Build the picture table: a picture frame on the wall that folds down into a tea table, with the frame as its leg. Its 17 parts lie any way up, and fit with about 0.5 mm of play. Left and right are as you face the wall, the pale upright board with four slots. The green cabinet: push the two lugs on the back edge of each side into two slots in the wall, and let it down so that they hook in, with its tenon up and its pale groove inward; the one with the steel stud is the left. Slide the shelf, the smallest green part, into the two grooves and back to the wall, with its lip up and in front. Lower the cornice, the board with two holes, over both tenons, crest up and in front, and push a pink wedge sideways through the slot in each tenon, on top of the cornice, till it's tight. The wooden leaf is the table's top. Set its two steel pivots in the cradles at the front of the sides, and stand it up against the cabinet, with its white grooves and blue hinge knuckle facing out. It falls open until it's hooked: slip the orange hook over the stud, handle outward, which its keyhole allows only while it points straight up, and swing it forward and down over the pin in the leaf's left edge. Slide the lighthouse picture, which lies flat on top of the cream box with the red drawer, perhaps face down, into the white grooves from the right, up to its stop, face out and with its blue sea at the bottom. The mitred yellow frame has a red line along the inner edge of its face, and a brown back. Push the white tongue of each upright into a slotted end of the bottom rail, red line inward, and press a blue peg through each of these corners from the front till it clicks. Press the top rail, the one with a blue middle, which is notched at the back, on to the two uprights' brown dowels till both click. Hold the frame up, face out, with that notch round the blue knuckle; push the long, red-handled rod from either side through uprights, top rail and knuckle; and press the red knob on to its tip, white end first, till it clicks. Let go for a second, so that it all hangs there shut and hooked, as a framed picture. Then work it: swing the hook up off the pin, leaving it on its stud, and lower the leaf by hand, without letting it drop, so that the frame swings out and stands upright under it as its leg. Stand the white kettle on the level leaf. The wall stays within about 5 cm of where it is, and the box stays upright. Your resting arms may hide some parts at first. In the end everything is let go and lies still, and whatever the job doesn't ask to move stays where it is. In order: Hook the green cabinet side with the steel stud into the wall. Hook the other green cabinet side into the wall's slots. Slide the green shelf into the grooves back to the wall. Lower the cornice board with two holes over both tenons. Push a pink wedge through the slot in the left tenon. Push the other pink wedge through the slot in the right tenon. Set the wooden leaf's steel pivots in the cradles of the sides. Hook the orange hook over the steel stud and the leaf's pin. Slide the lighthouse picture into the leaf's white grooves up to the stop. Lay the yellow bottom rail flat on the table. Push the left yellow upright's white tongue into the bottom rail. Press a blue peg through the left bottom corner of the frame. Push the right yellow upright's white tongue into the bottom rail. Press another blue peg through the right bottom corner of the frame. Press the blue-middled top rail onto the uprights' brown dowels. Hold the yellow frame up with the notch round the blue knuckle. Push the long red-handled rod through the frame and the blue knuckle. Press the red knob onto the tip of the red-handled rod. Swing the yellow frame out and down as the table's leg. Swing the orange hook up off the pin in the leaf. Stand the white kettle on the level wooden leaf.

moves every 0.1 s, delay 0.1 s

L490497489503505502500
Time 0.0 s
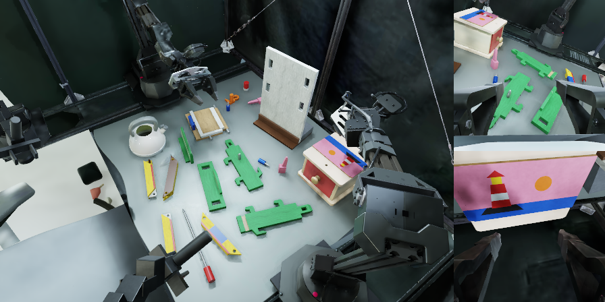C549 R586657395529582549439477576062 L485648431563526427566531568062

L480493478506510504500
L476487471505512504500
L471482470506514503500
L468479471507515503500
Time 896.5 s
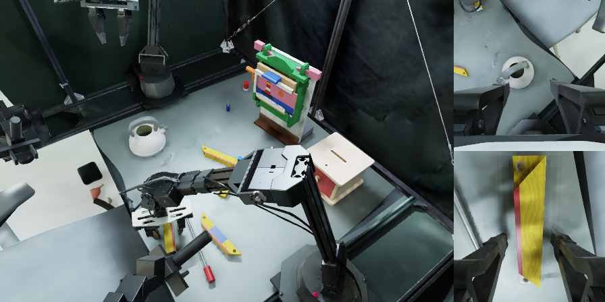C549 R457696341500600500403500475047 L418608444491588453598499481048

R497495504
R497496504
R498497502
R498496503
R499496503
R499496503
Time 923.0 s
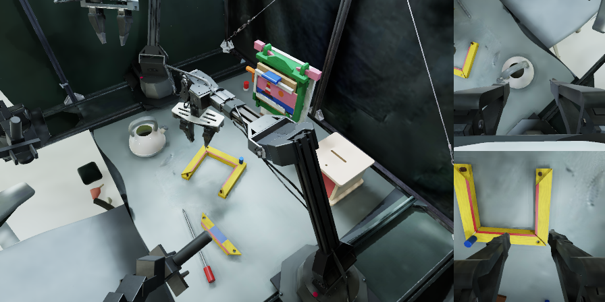C549 R477662402501600501411501546041 L418608444491588453598499481048

R534441493502506502500
R543447495502508502500
R550455498503510502500
R553460499503511502500
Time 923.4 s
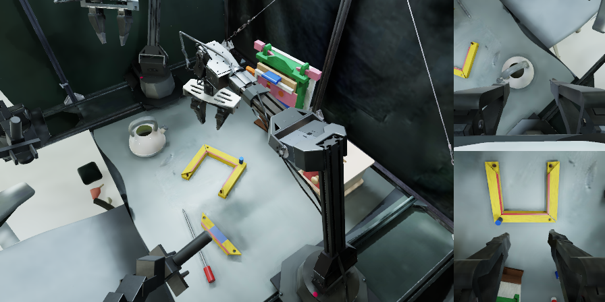C549 R490642401498600505415495553041 L418608444491588453598499481048

R549469499503511502500
R544478499502510502500
R538484497502509501500
R526491497501506501500
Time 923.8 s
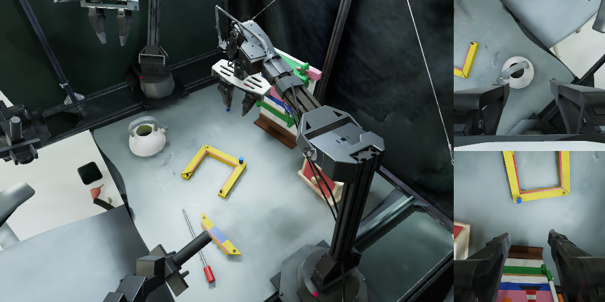C549 R506631401496599511423490563041 L418608444491588453598499481048

R526492497501506501500
R530491496501507501500
R536488496502509501500
R528493498501507501500
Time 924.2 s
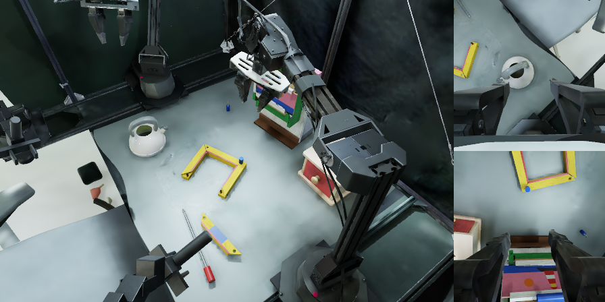C549 R517625399495599515428486569041 L418608444491588453598499481048

R527495495501507501500
R529494493501508501500
R535490492502510501500
R527495495501508500500
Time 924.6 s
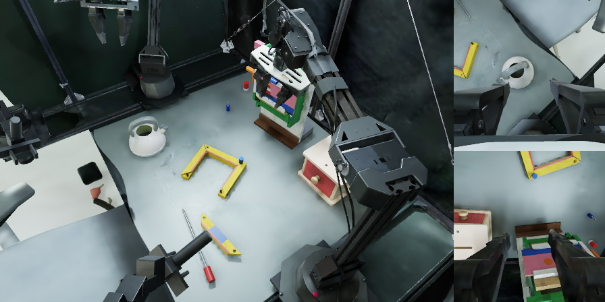C549 R527620397495598520436482574041 L418608444491588453598499481048

R527497493501508500500
R529497490502509500500
R535495489503510501500
R528499493501508501500
